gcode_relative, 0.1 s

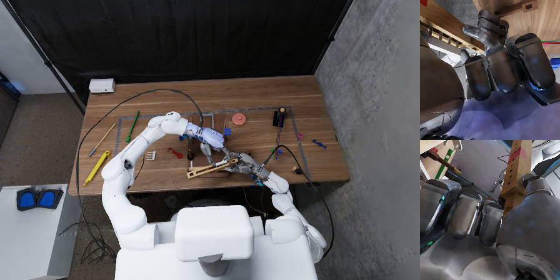R 370 -82 184, -28 96 2, -96 -28 1, 27, tips -60 -148 236, -58 -183 236, -27 -148 136, -6 -149 133, 15 -156 127. L 374 -54 214, -47 -18 -86, 30 -95 3, 50, tips -58 144 230, -59 206 231, -23 156 128, -4 159 124, 14 165 116. Camera -113 17 1304, 48 -2 -87, -4 -100 0

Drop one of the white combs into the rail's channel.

T1 G91 G1 X-0.4 Y-0.2 Z-0.9 A0.0 B0.0 C0.0 S0.0
T2 G91 G1 X0.0 Y0.0 Z0.0 A0.0 B0.0 C0.0 S3.7
